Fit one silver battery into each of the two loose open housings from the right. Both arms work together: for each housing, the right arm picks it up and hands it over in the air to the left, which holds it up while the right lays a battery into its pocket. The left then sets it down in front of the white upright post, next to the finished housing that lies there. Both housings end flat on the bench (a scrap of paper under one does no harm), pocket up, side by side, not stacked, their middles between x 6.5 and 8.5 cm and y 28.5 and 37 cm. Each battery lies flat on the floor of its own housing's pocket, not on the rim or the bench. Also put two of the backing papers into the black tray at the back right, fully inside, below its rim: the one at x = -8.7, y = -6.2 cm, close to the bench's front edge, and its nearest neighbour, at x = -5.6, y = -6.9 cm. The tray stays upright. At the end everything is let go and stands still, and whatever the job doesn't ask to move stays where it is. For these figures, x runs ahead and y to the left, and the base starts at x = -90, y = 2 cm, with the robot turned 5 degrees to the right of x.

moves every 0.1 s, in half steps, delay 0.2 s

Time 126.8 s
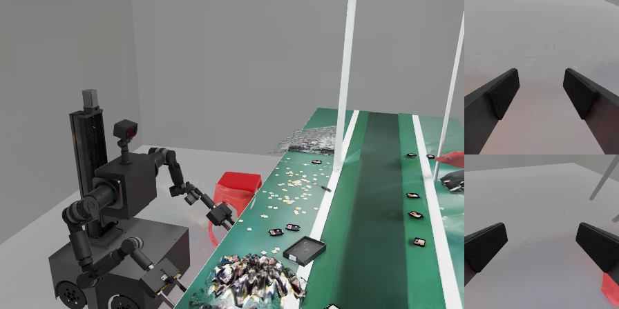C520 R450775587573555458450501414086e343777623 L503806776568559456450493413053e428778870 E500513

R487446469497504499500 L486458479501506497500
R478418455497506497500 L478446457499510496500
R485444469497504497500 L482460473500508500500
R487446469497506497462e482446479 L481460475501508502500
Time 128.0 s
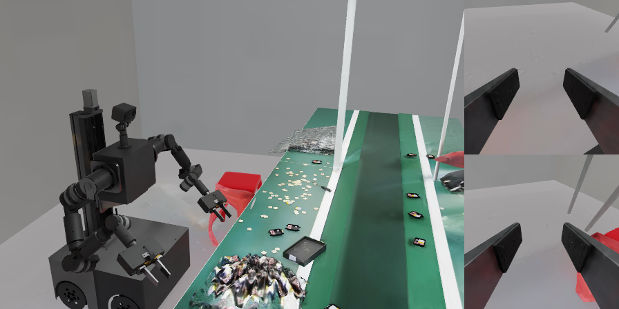C520 R438731563569544443437499422049e337746610 L492776758563555445436497423053e443748866 E500513

R471412436490512497500e479426478 L471432453498512501500
R470412434490512497500 L471432453499512498500
R473412435492510496500 L471432453499512498500
R472412433492510496500 L473434452497510499500
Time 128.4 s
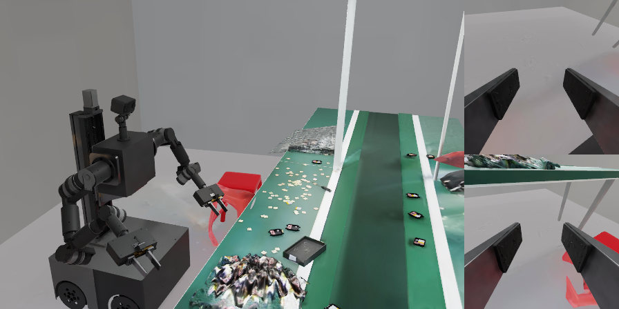C520 R432713550566538435431497428049e334732606 L487761748559554440430497429053e441742858 E500513

R470410434492512494500 L473434452497510499500e473480454
R471412436492512494500 L472434451499512498500e493482451
R472412433492510496500e491432474 L470434451497512499500
R472414433492510496500e491434469 L472434451497512497500
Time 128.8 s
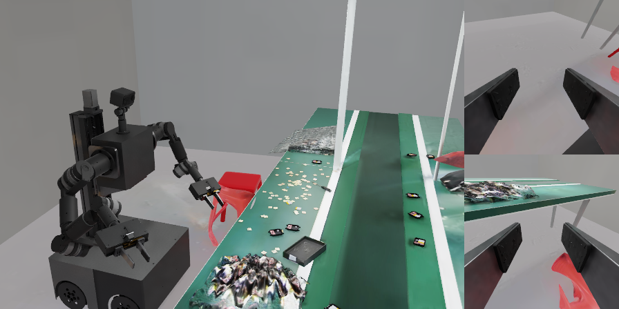C520 R427697538563533429426497433049e333721603 L482749739555552435425497434053e438738850 E500513

R470414434490512497500 L473432452499512496500e490478446
R470412434490512495500 L471434449497512499500
R470414434492512496500 L469432449497512499500
R468410435492512494500e507440472 L472432451499512496500e489494426
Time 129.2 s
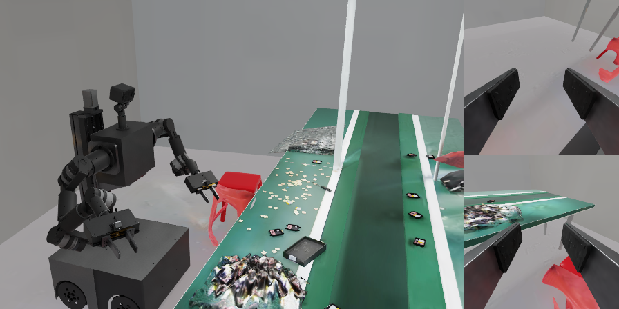C520 R420676522557525422420497440049e333707597 L476733728550550429419497441053e439733838 E500513

R469412437492510496500e502438476 L473434452499512498500e476498421
R468410433492512496500 L469432447496512499500
R468410435492512494500 L469434449497512497500
R468416435492512494500 L470434451499512496500
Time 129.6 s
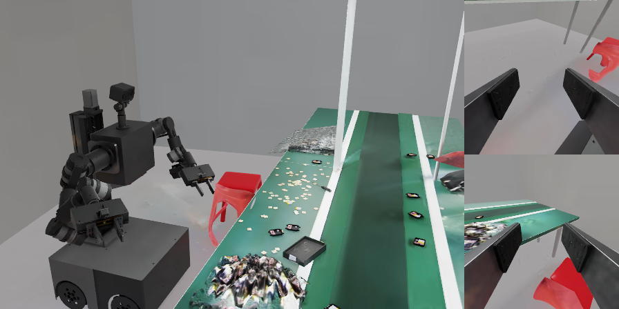C520 R414657508551519416415497447049e336695592 L470719718545548425415497447053e438729823 E500513

R468412435492512494500e506430494 L472434451499512496500e488450460
R469416437489510493500e497432497 L472434451497512497500e480440473
R482446462500506500500e489424498 L482460472497508499500e478448504
R480448462501508502500e496426499 L482460472499508498500e482444504
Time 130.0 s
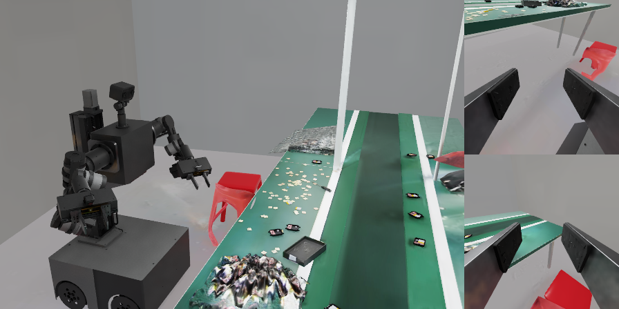C520 R408638495546508412411498454049e342686591 L465705708540546421411498454053e439722812 E500513

R486456467503506503500e493426498 L486470477500506500500e481448507
R482448460498508501500e496428499 L482460473499508498500e484442502
R486456467503508501500e496426499 L483468476499506498500e481448507
R480448462498508501500e497428499 L482462473501508497500e485442501
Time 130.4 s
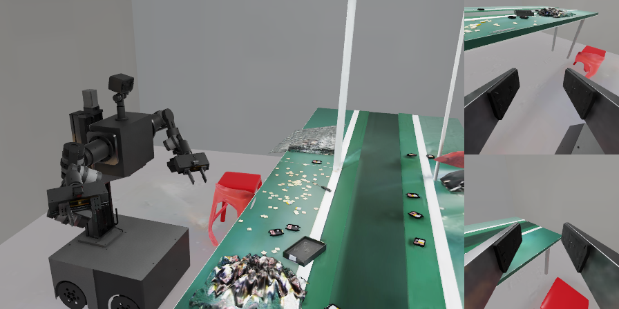C520 R404628488542504409409499458049e340676590 L462697702536544418409498458053e436713810 E500513

R486456467501506504500e496428499 L486470478501506497500e484446508
R480450462498506501500e497428499 L484460472499506498500e486442503
R485456465503506501500e497428499 L484468478497506499500e482448509
R480450461496508501500e498428501 L482460472499508498500e484442502
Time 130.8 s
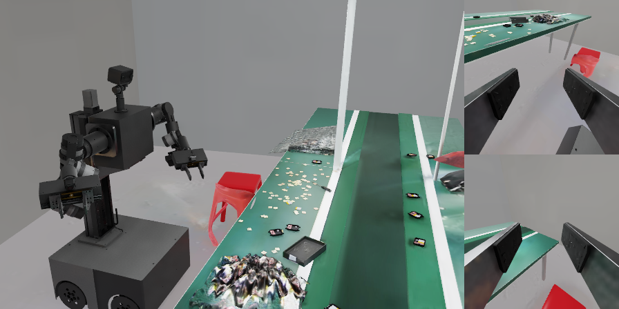C520 R401619481539501408408500461049e340665590 L459690697534543416408499462053e434703809 E500513

R486458467501506502500e500428500 L483466476499506498500e482444504
R498478484508504506500e504436501 L493486492e479460520
R485458469500506500500e500434500 L484472480499506498500e484448503
R486458467501506502500e500434500 L486472479500506500500e484446503
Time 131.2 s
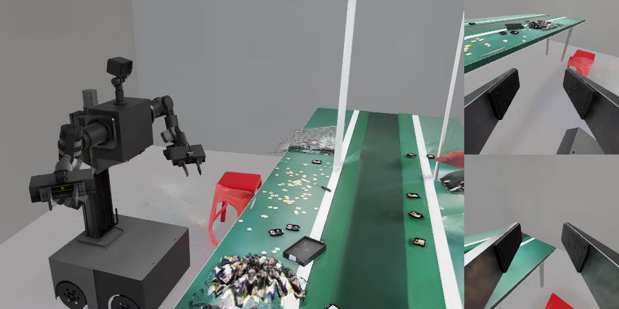C520 R399611475535498406406501465049e339655590 L457683692531542415406499465053e432695809 E500513

R496484482506504506500e503456501 L493488492e488468508
R499494492506502504500e503476501 L495496498e494484506
R497494497 L496498499
R495500498
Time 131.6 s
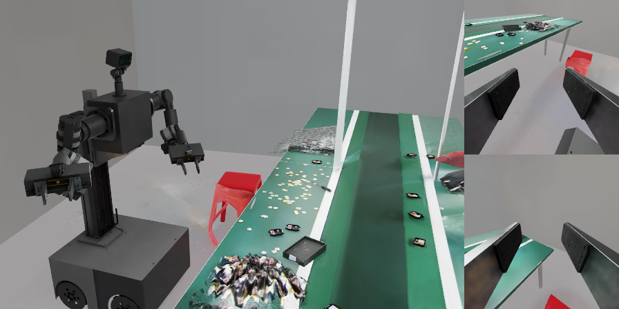C520 R398605472533499406406501467049e340646590 L455679689529542414406498467053e430688810 E500513

R497502497 L497500497
R496502495
R497500497
hold
hold
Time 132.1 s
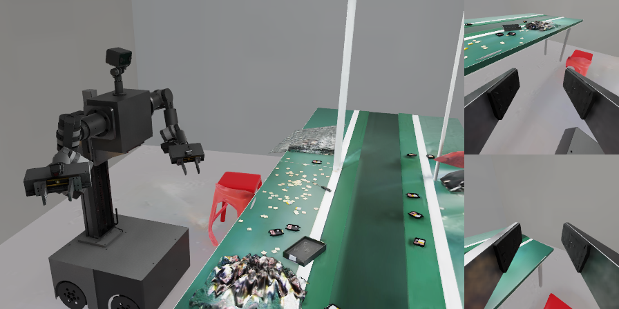C520 R397606471533500406406501467049e340645590 L455680690529542414406499467053e429687810 E500513

hold
E397668
E397668
E443622
E487552
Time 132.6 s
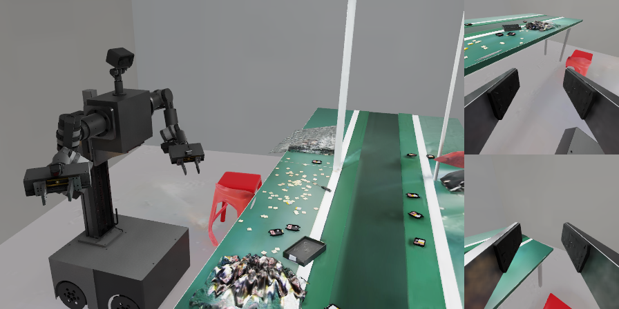C520 R397606471533500406406501467049e340645590 L455680690529542414405499467053e429687810 E490525

E499510
hold
hold
B505499502
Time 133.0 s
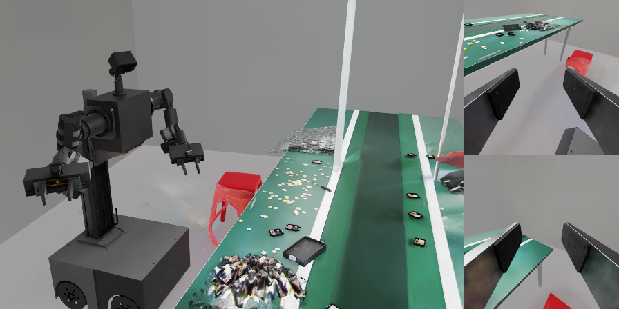C520 R397606471533500406406501467049e340645590 L455680690529542414405499467053e429687810 E479547

B510499505
B515498507
B518498508
B519497509
B519497509
B519496509
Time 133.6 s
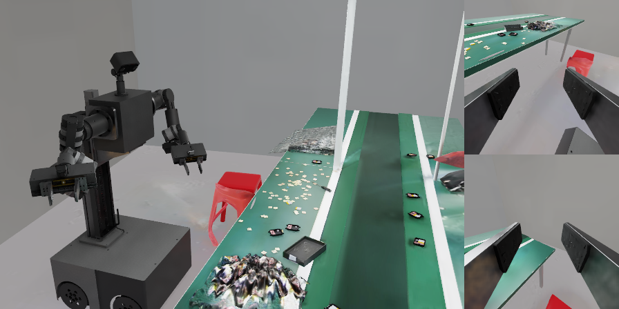C520 R403606471534500406406501466049e344645589 L459680689530542414406499466053e432687810 E479547

B519496509
B519496509
B519497510
B519497510
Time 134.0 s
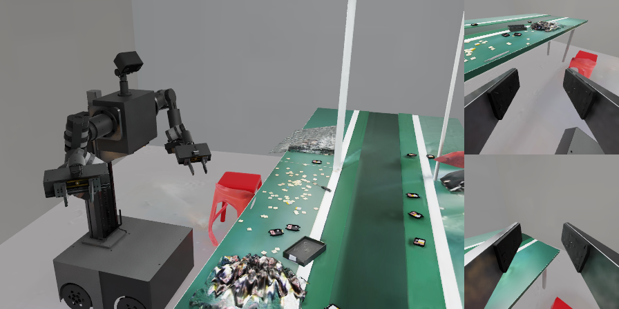C520 R412606469535500406406501465049e352645587 L464680689531542415406499465053e435687809 E479547

B519497510
B520496509
B520496509
B520496509
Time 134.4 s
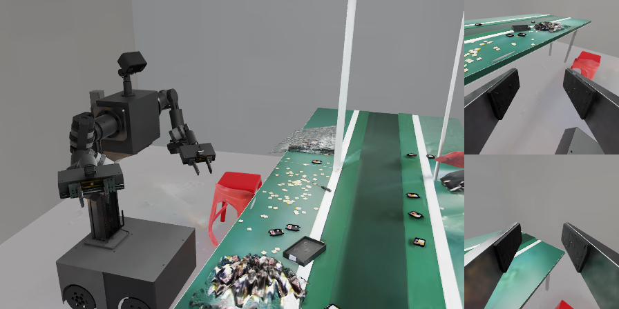C520 R422606469537500407407501463049e359645585 L470680689533542415407499463053e439687809 E479547

B519496509
B519497509
B519497509
B519497510
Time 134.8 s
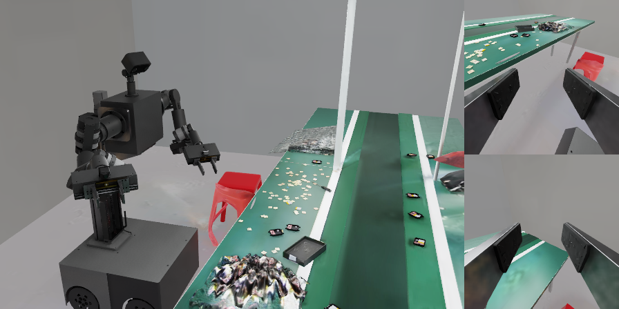C520 R432606468539500408408501461049e367645583 L476680689534542416408499462053e443687808 E479547

B519496510
B519496510
B519496509
B519496509
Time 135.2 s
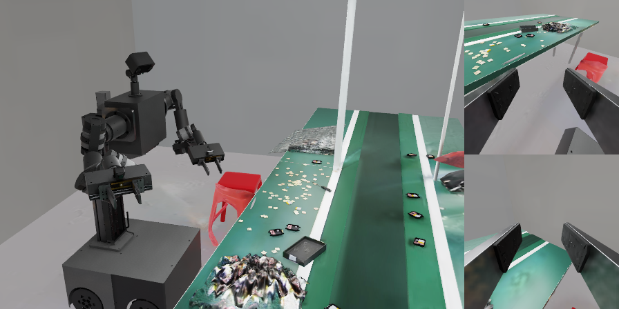C520 R440606467540500408408501460049e374645581 L481680690536542417408499460053e446687808 E479547

B519496509
B519496509
B519497509
B519497510
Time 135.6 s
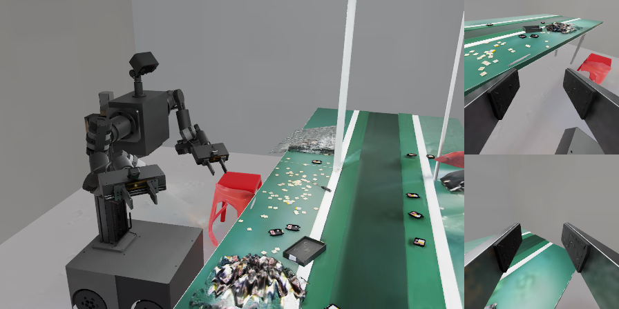C520 R450606467542500409409501458049e381645580 L486680690537542417409499458053e449687808 E479547

B519497509
B519497509
B519497510
B519497509
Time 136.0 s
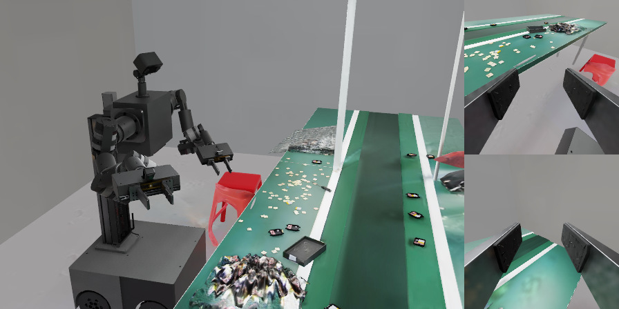C520 R459606467543500410410501457049e389645578 L492680690539542418410499457053e453687807 E479547

B519497509
B520497510
B520497510
B520497509
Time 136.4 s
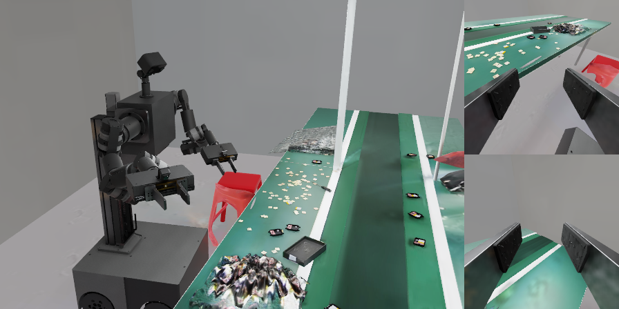C520 R470606466545500411411501455049e397645577 L499680690540542419411499455053e457687807 E479547

B519497509
B519497509
B519497509
B519497510
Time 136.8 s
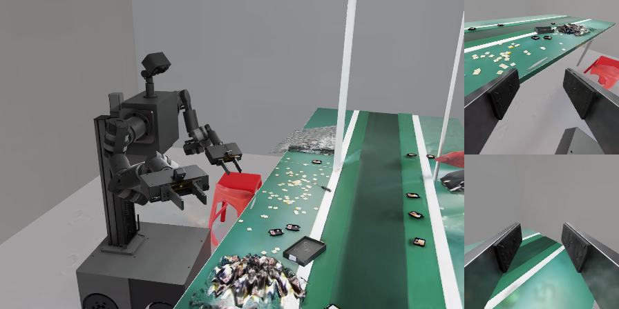C520 R480606466547500412412501453049e405645575 L504680691542542419411499453053e461687806 E479547

B519498510
B519498509
B519498509
B519498509
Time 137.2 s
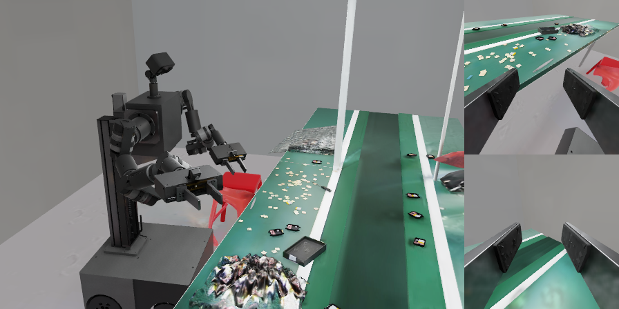C520 R490606466548500412412501452049e413645574 L510680691543542420412499452053e464687806 E479547

B520499509
B520499509
B520499509
B520499510
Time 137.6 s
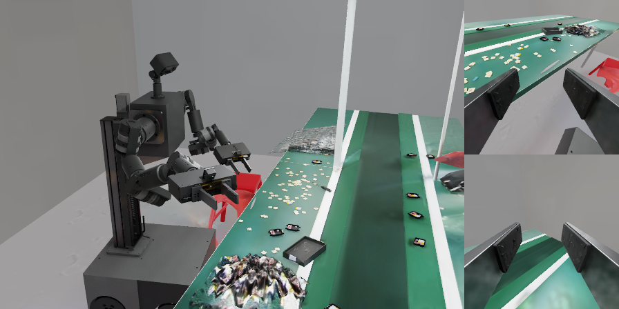C520 R499606467550500413413501450049e420645573 L515680692545542421413499450053e468687806 E479547

B519499510
B519499509
B519499509
B519499509
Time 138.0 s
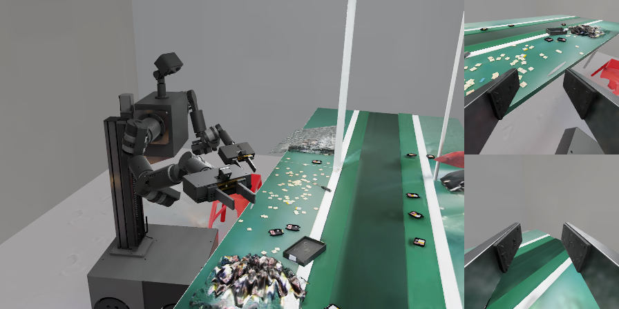C520 R508606467551500414414501449049e427645572 L520680693546542422414499449053e471687806 E479547

B520499509
B520499509
B520499510
B520499510
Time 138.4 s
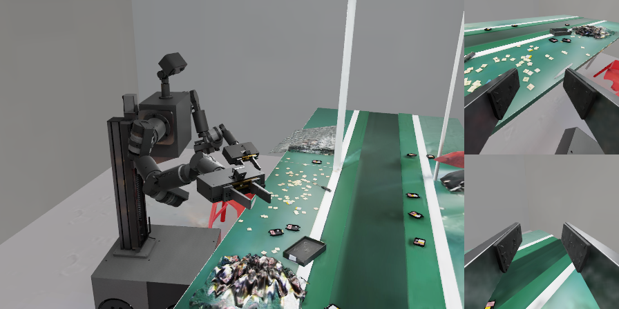C520 R517606468553500415415501447049e435645571 L526680693547542422415499447053e474687806 E479547

B520499509
B519499509
B519499509
B519499509
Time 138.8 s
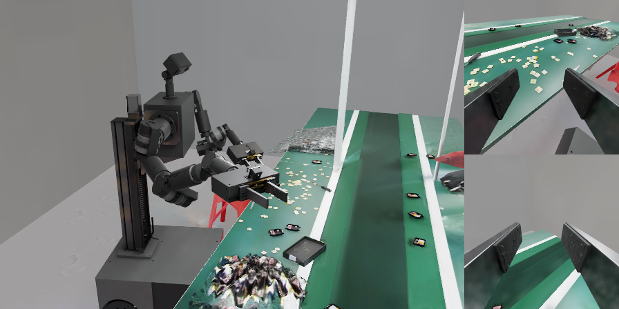C520 R528606469554500416416501446049e444645571 L532680695549542423416499446053e479687806 E479547

B520499510
B520499510
B520499509
B520499509
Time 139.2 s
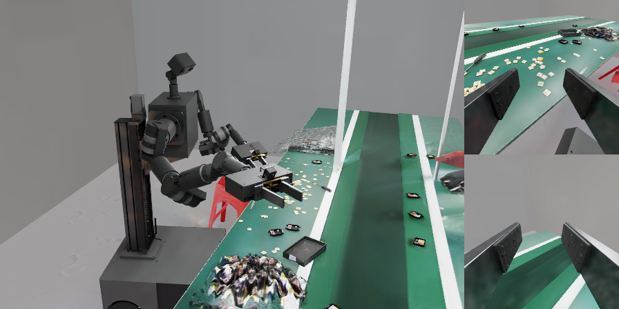C520 R538606470556500417417501444049e452645570 L538680696550542424417499444053e482687806 E479547

B520499509
B520499509
B519499510
B519499510
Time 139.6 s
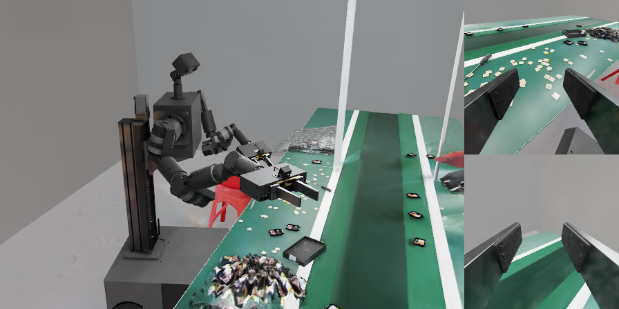C520 R547606471557500418418501443049e460645570 L544680697551542425418499443053e486687806 E479547

B519499510
B520499509
B520499509
B520499509
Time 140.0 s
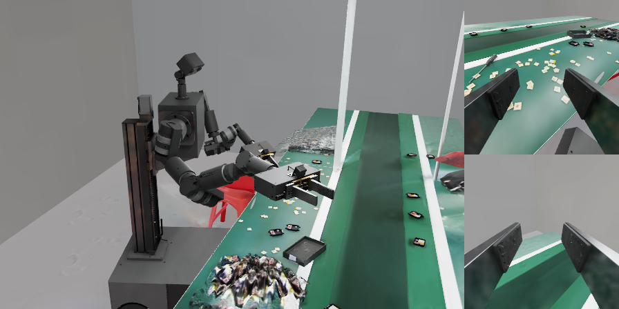C520 R556606473559500419419501441049e466645570 L548680698553542426419499442053e489687807 E479547

B520499509
B520499509
B520499509
B519499510
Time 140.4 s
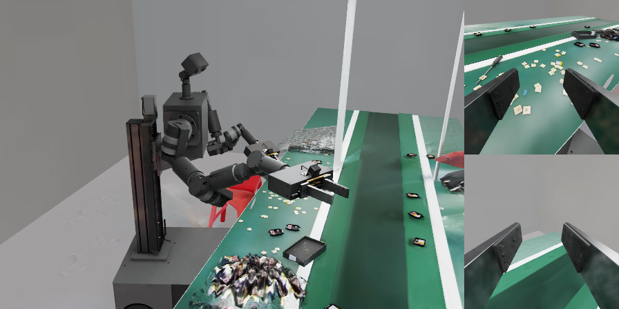C520 R565606474560500420420501440049e474645570 L554680700554542427420499440053e493687807 E479547

B519499509
B519499509
B520499509
B520499509
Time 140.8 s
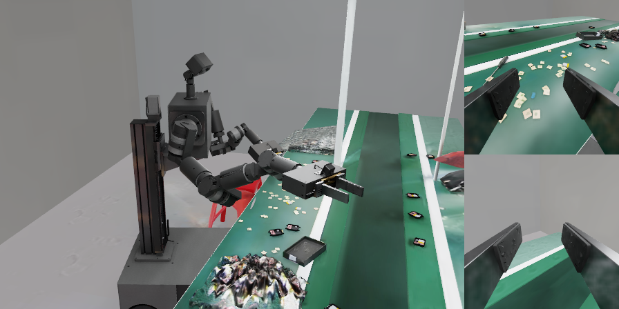C520 R575606476561500421421501439049e482645570 L559680701555542428421499439053e496687807 E479547

B515500507
B510500504
B505500503
hold
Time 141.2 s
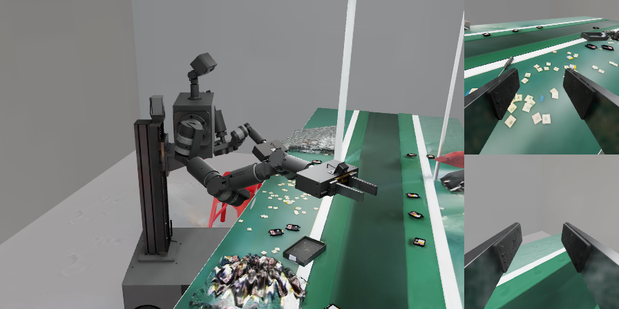C520 R585606478563500422422501437049e490645570 L565680703557542429422499437053e500687808 E479547

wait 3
R497500499e497500499
R488502491499500498500e488502496
R477504483497502497500e476508492
R466506478495502498500e465508487
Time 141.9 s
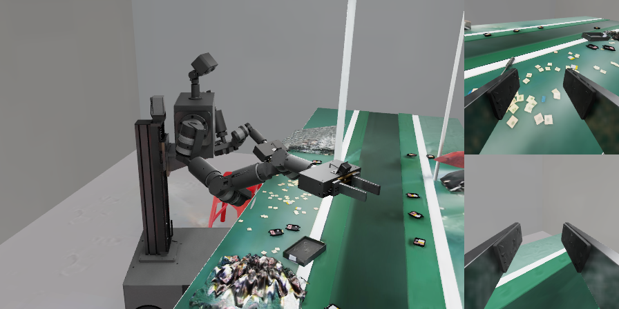C520 R586606478563500422422501437049e491645570 L566680703557542429422499437053e500687808 E479547

R456502473492502496500e451508484
R449498472490500497500e442506481
R444494476489498498500e433500480
R443486483488496496500e424492479
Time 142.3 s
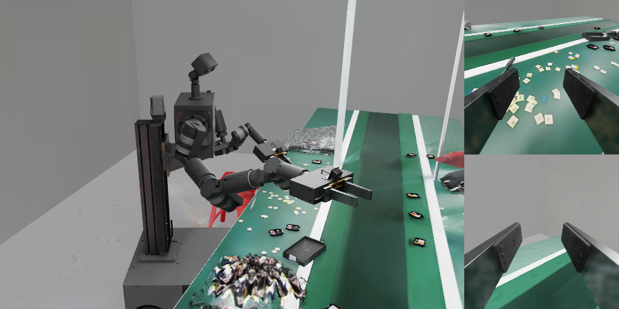C520 R578607473562495422422500438049e482646567 L566680703557542429422499437053e500687808 E479547

R447478494485494501500e418482479
R453468506484488504500e415468482
R468462522485482505500e415456484
R483462542484480510500e419440489
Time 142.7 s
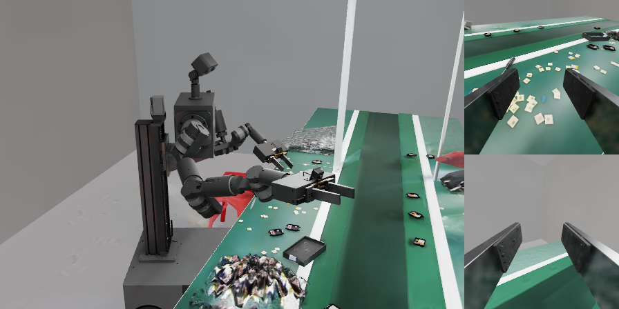C520 R568604471565487425424497435049e468645563 L566680703557542429422499437053e500687808 E479547

R500462564484474514500e425426493
R522474584487470522500e438414499
R541490606491466527500e451400505
R551508622495464534500e466392512
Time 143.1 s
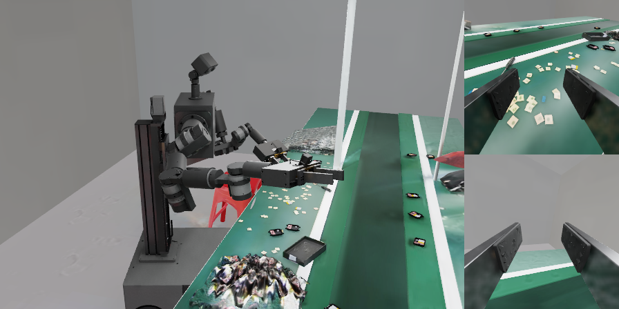C520 R565595482579484441439484423048e450630561 L566680703557542429422499437053e500687808 E479547

R562538639500462540500e485382518
R566570652506464547500e507386525
R562600663509466554500e526388531
R549626663507468559500e545394535
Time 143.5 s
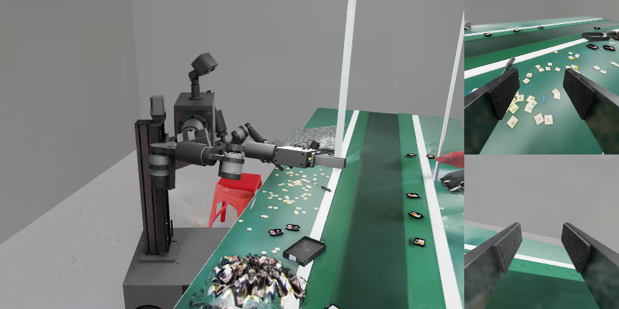C520 R575597506593502463465471411048e443610563 L566680703557542429422499437053e500687808 E479547

R529644660510472562500e559404540
R506662657514478567500e572412546
R481668645512484568500e582426549
R458666635510488567500e586440549
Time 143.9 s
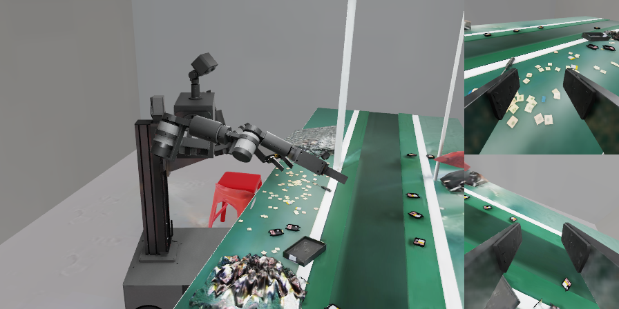C520 R586628546586550490503475403048e454586572 L566680703557542429422499437053e500687808 E479547

R438658621507492566500e588456549
R423644605504494563500e588468549
R413628589502496559500e584480548
R408608574501500555500e578490544
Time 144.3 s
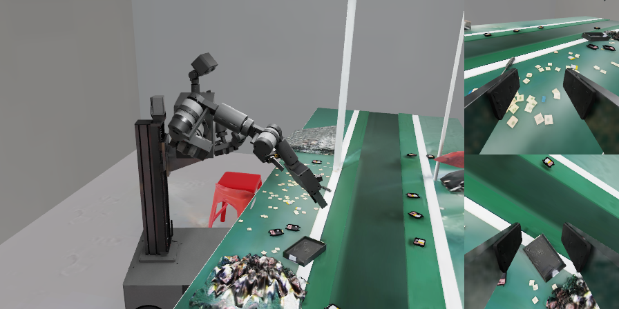C520 R578660572556583500519488403048e470575581 L566680703557542429422499437053e500687808 E479547

R411588560498500548500e568498539
R422570548497500539500e557502534
R435552537497500533500e546504528
R451536524498500524500e535504519
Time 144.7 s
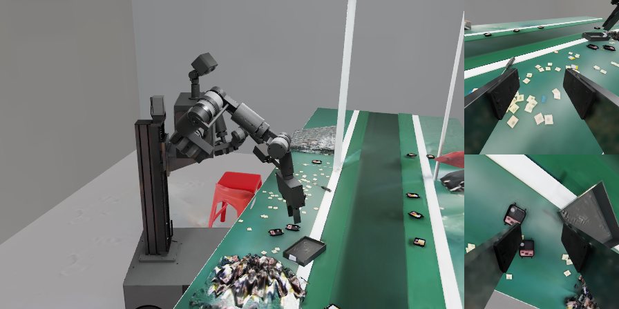C520 R556686590515599502523498403048e487572591 L566680703557542429422499437053e500687808 E479547

R473518514498500511500e517502511
R491504505e506500504
hold
hold
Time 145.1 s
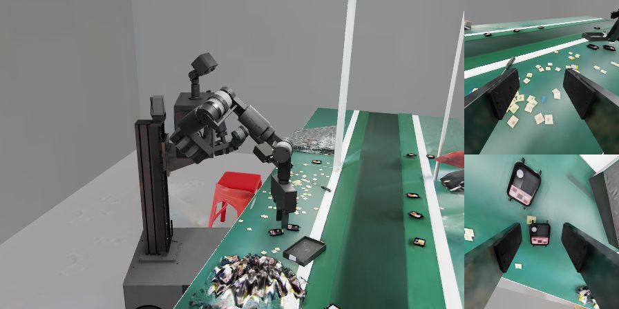C520 R547693594501600500522500403048e494573595 L566680703557542429422499437053e500687808 E479547

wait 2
R496508501503502501500
R492516501503504501500
R494522500
R498526501
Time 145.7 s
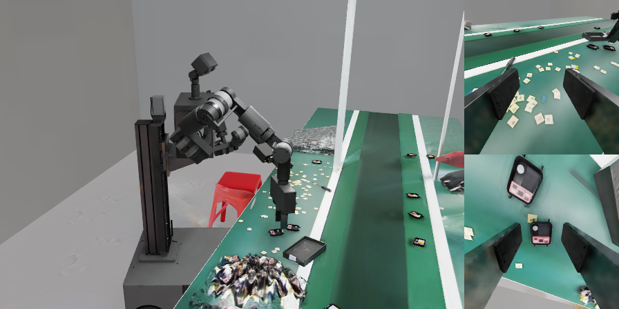C520 R547694595500600501522501402048e494574594 L566680703557542429422499437053e500687808 E479547

R500528500
R500524500
R500522500
R500516500
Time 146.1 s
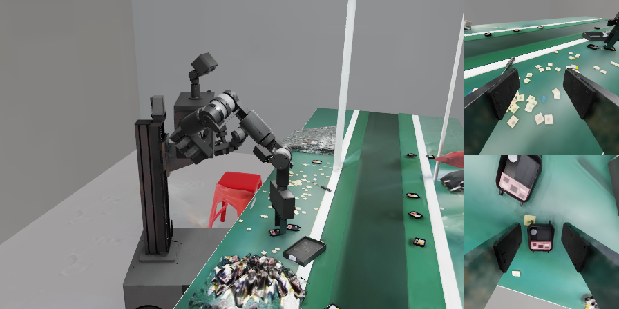C520 R546699594500600501521501402048e497576594 L566680703557542429422499437053e500687808 E479547

R498510501
R501504502500500500478
R501500502500500500478
R500500500500500500489
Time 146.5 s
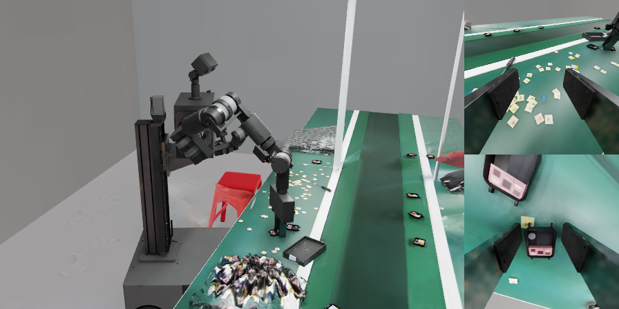C520 R546702594499600501521501402043e498577593 L566680703557542429422499437053e500687808 E479547

R502500499500500500490
R500498500500500500490
R500486500
R502472499
R504458518500516500490
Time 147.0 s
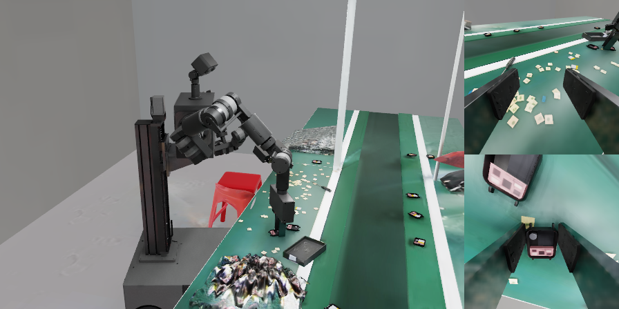C520 R546702595499600501521501402037e498577594 L566680703557542429422499437053e500687808 E479547

R509450535500532500490
R515450552500534500490
R518452568500534500490
R509472542500520500490
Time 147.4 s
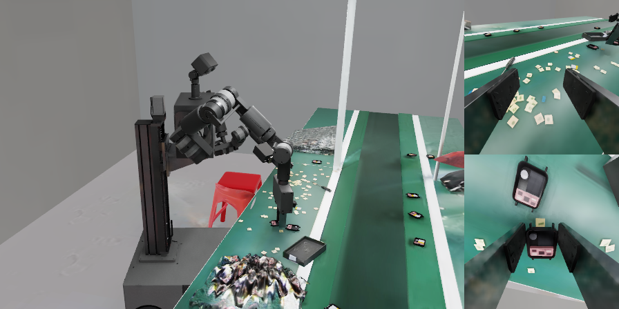C520 R547695598499600501509501400037e496573597 L566680703557542429422499437053e500687808 E479547

R502492510
hold
hold
hold
